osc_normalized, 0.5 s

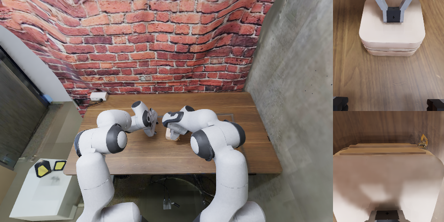R 590 -28 62, 4 41 -91, -99 17 3, 0. L 614 89 68, -6 -38 -92, -99 15 0, 76. Camera -73 -9 1140, 62 1 -79, -2 -100 -3

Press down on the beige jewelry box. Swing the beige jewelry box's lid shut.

[0.000, -0.002, 0.000, 0.000, 0.000, 0.000, 1.00, 0.000, -0.001, 0.003, 0.000, 0.000, 0.000, -1.00]
